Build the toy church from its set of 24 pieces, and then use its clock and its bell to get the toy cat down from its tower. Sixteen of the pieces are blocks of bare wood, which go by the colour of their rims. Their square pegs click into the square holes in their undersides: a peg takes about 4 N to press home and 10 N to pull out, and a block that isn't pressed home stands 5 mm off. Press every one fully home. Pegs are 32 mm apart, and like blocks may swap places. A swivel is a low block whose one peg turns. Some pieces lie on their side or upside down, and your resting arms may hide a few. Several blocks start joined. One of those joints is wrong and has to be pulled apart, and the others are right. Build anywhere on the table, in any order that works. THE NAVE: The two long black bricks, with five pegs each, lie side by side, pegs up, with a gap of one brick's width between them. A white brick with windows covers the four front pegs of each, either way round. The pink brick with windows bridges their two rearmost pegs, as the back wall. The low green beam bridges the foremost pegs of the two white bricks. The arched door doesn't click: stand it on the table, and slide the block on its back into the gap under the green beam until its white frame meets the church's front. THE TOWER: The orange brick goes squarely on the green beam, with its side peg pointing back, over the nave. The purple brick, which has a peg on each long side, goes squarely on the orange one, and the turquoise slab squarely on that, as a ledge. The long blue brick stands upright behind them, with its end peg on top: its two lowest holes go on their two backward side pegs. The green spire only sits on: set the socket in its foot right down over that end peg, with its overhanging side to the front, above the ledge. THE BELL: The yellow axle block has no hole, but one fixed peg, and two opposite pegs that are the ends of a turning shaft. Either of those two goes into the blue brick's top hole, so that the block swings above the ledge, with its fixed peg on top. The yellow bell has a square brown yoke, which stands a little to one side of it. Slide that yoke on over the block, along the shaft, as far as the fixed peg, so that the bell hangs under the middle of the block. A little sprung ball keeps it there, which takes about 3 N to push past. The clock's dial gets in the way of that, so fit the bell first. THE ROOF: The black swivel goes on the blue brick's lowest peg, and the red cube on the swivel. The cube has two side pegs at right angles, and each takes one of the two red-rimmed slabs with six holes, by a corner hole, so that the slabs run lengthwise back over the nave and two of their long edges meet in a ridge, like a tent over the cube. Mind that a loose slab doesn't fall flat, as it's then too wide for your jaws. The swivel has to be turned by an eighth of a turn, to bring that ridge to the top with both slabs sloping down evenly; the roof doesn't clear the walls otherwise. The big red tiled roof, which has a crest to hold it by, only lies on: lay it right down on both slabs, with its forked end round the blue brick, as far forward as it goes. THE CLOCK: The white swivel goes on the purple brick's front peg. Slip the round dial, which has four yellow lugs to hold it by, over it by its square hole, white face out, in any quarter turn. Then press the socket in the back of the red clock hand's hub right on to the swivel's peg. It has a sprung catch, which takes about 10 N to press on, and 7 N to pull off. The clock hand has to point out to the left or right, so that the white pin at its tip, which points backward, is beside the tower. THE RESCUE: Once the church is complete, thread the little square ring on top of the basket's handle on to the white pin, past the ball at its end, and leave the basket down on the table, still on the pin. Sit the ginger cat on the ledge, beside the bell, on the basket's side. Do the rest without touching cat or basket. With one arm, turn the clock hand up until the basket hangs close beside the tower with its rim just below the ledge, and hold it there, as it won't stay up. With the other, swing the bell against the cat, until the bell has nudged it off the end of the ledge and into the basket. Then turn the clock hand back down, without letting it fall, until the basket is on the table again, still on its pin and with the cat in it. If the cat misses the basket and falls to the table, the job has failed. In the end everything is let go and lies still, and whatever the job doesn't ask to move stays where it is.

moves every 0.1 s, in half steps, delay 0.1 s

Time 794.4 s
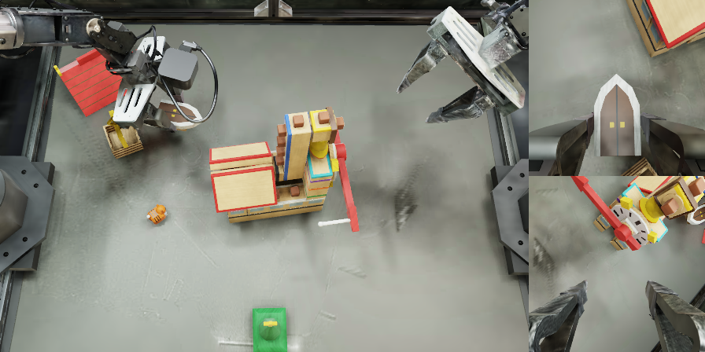C567 R549655345446584493428458554054 L462692361543590491521499598043

R494494511497508500500 L535494530501492499490
R494492511497508503500 L535494530501492499490
R494494511497508503500 L535496530500494497490
R494494511497508503500 L535496527500494497490
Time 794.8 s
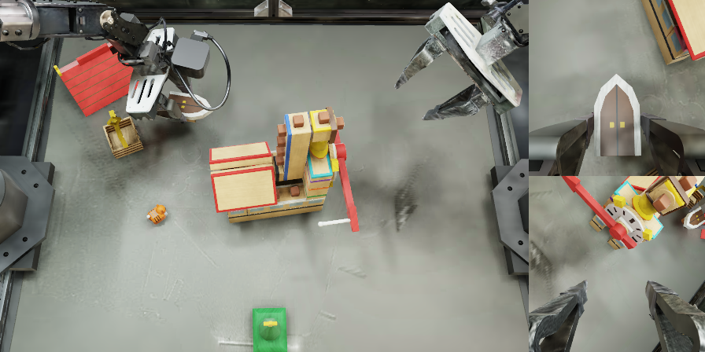C567 R548654346445583493430459558054 L466692365543590493517500599043

R493494510497508503500 L535494530500492497490
R494494508499506501500 L529494524501494499490
R494494511499506501500 L531494523503494497490
R494492511499506501500 L537494520503494497490
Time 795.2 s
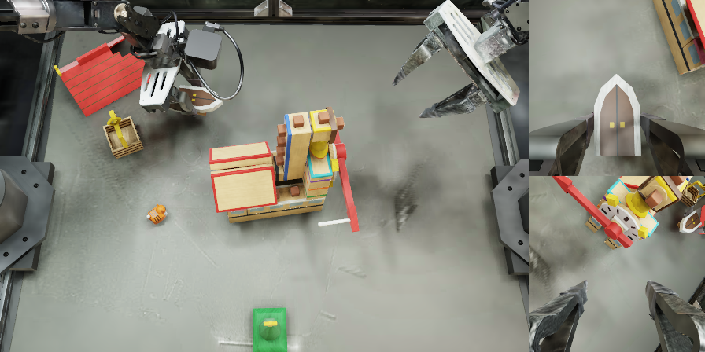C567 R547654347444583494433459562054 L470693369543590494514500599043

R494492511497508503500 L539494520
R493494510497508503500 L544492519501496496490
R494494511497508503500 L545492518
R494494511497508503500 L545492515501496499490
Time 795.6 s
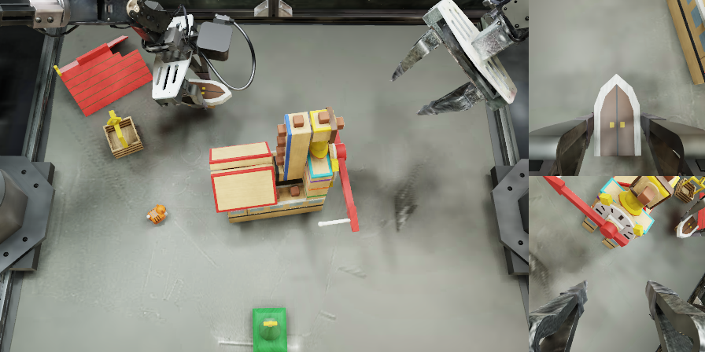C567 R546654348444582494436460565054 L474694373544590495510500599043

R493492513497508503500 L547492513
R494492511499508501500 L541490508501498496490
R496492510499508501500 L541492505
R496494510499506501500 L545490509501498496490
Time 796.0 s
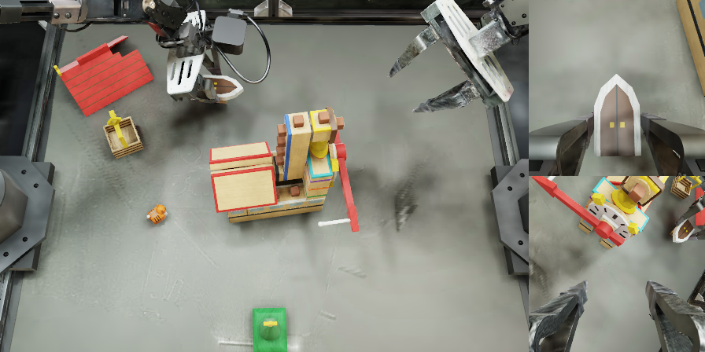C567 R546654349443582495439462569054 L478694376543590496508500600043

R494494511497506503500 L548488509503496497490
R494492511497508503500 L548490506
R494494511497510503500 L551488509503498494490
R494494511497508503500 L549490508501498496490
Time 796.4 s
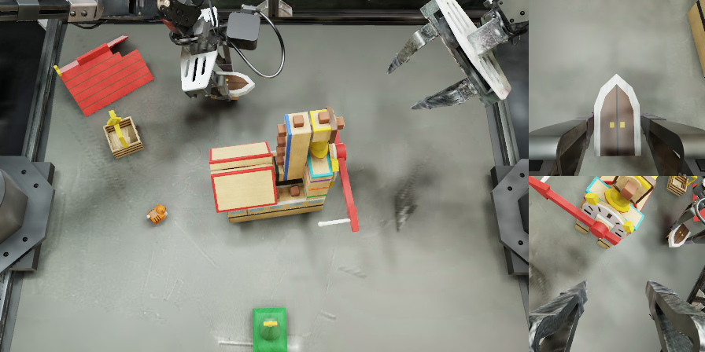C567 R545654350442582495442463572054 L484695378543590497505500600043

R493492513497508503500 L548488509501496496490
R496492510499506501500 L540486503
R496492513499508501500 L542486503
R494492511497508503500 L544488505504498496490
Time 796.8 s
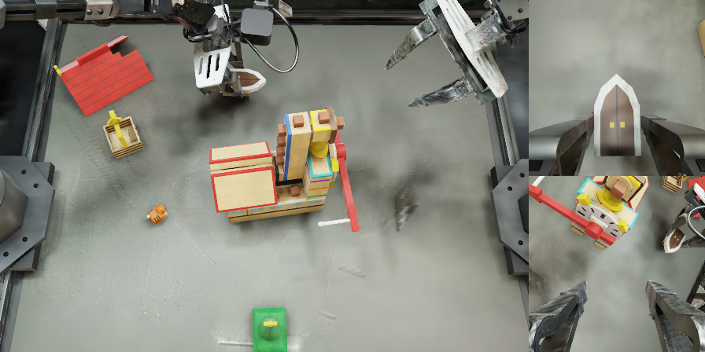C567 R544654351442581496445464576054 L488696381543590498503501600043

R493494515497510503500 L549488505
R493494515496512504500 L552486508503498494490
R493492515496512504500 L552486508503498494490
R496492513497508503500 L538488502
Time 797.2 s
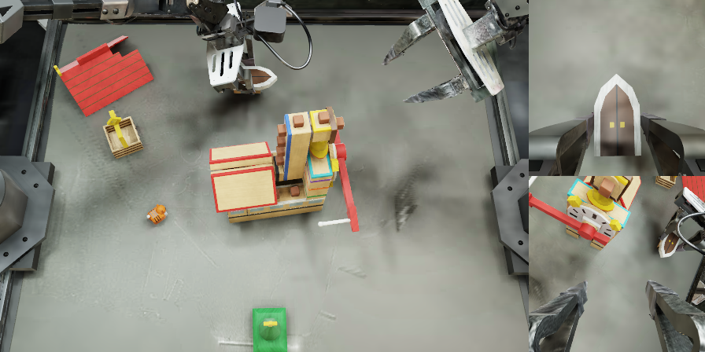C567 R543653353441580497450466580054 L493696383544590500500500600043

R493492515496510501500 L537490500503500497490
R491492520493514504500 L540494500501498496490
R491490523493516504500 L540496500
R491490525493518504500 L534498498
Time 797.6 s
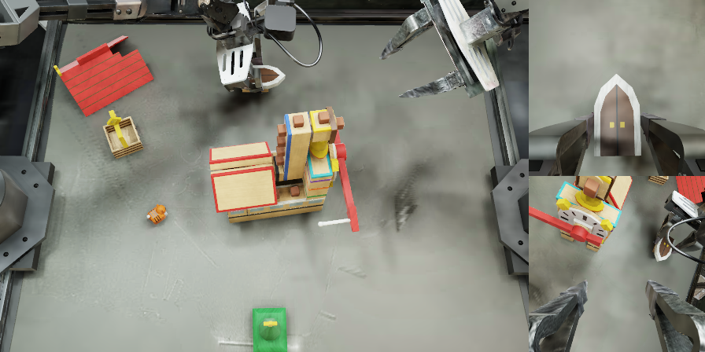C567 R542653355440580498456469584054 L497698384543590500498501600043

R490492524491520506500 L528502498
R490490521493518504500 L525500497503500494490
R491490520493516504500 L524496496503500494490
R493492518493514504500 L524496493503502494490
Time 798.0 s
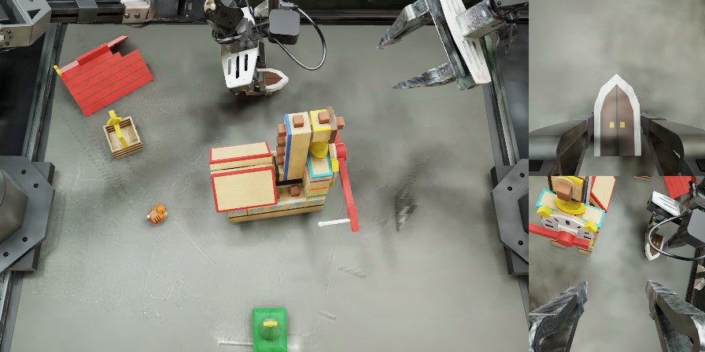C567 R541653359438579500466473590054 L498702385543590500497501600043

R493490521493514504500 L524494493503502494490
R494494517494512503500 L523492492504502496490
R494492517496512504500 L521490490504504496490
R494492514496510504500 L518490493503502494490
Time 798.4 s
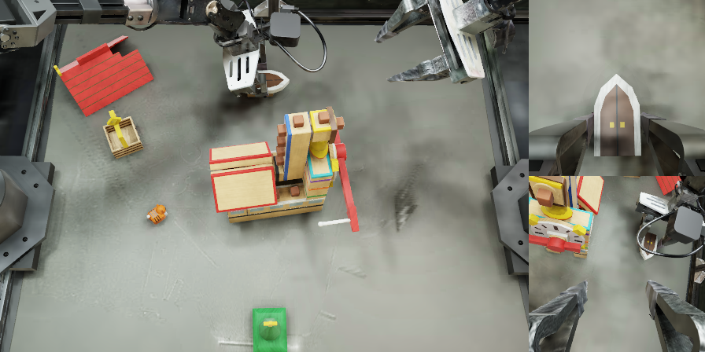C567 R540652361437578502474477594054 L499703385543590501497501600043

R496492516496510504500 L518490493
R496492516497510503500 L517490492
R496492516497510503500 L516492490
R497492514497508503500 L514492492
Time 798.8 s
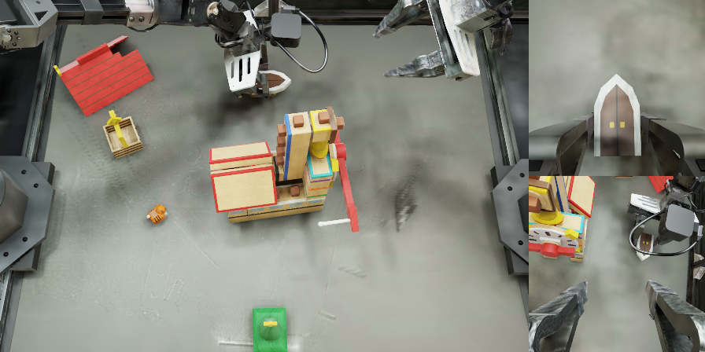C567 R539652363436577503479479596054 L499704385544590501497500600043

R496492513497508503500 L514492492
R497494514494510503500 L511496489
R496492516496510504500 L511496492
R497492514496510504500 L513496490
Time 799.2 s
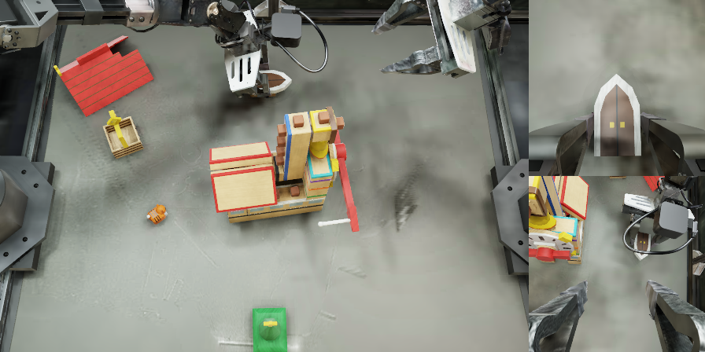C567 R538652365436577504484482597054 L500704385545589501497500600043

R494490514497510503500 L511498489
R496490513497510503500 L511500489
R497492508 L510502487
R499492507 L510500490
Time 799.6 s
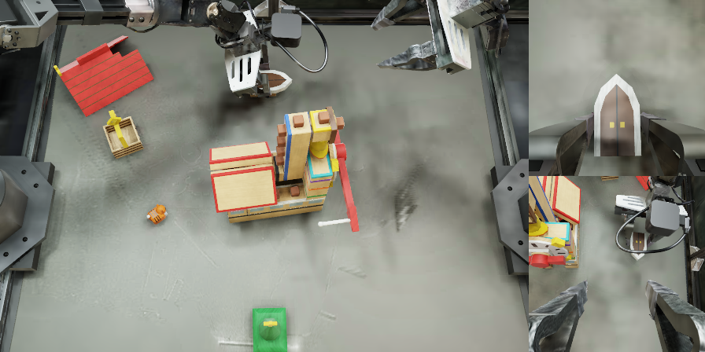C567 R538652367435576505490485598054 L500704385545589501497500600043

R500494503 L510500490
R500492506 L510500490
R499492504 L510498490
R500492503 L509500489
R500496503 L509500489
